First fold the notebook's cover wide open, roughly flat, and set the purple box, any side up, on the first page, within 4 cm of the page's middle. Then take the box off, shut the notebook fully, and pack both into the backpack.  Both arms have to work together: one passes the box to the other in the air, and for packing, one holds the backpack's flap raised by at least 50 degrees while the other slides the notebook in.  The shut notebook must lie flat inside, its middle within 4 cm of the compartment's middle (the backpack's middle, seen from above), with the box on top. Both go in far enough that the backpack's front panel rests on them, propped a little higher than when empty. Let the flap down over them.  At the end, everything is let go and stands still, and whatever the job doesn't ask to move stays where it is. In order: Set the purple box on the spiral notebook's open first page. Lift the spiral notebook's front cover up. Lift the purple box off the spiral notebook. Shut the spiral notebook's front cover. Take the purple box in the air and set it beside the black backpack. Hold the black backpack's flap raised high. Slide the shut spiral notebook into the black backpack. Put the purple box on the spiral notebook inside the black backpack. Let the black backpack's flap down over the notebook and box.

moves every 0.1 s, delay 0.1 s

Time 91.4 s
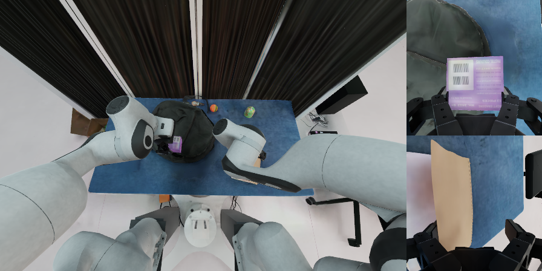C569 R566688292560578483576438480085e576554232 L463670304526597499493500400058e431546207

R501498498
R501498498
R501498498
R501498498
R501498499
R501498499
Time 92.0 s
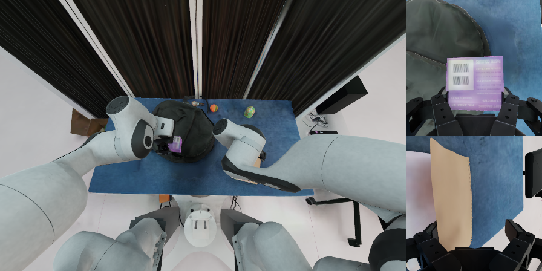C569 R566688291560578482575437480085e575554231 L463670304526597499493500400058e431546207

hold
hold
hold
hold
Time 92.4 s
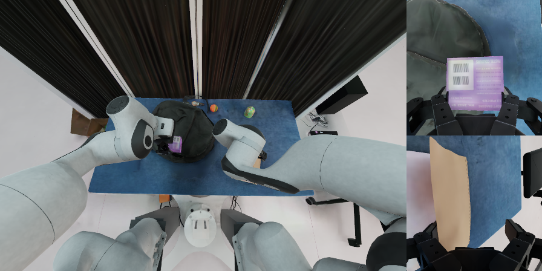C569 R566687291561577482575437480085e574554231 L463670304526597499493500400058e431546207

hold
hold
hold
hold
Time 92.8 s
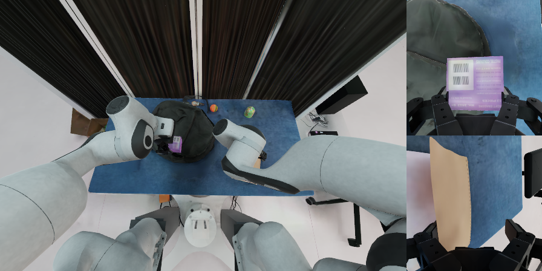C569 R566687291560578483575437480085e574554230 L463670304526597499493500400058e431546207

hold
R501495501502500505482
R502493500502500507482
R507490499503499511484
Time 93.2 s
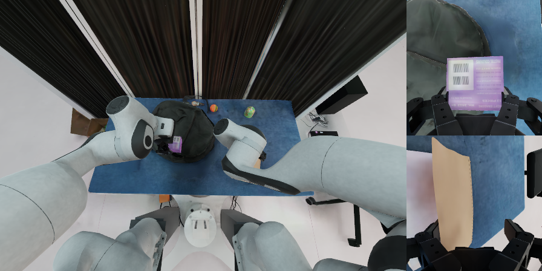C569 R565687291558580483577440479075e574553229 L463670304526597499493500400058e431546207

R510489499504499509500
R512488497505500515482e562509462
R513486498506500521482
R514485499508500528469
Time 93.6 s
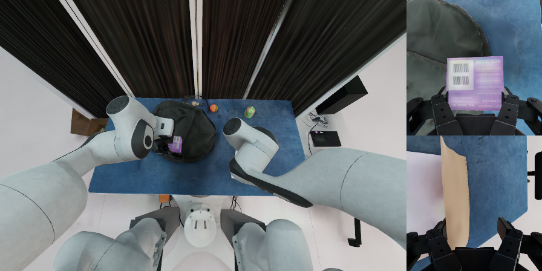C569 R569684290551584485582446479057e577551219 L463670304526597499493500400058e431546207

R515484500511500533484
R517485499512500535475
R518486498513500535488 L501500500
R519489498514500533488 L510501498
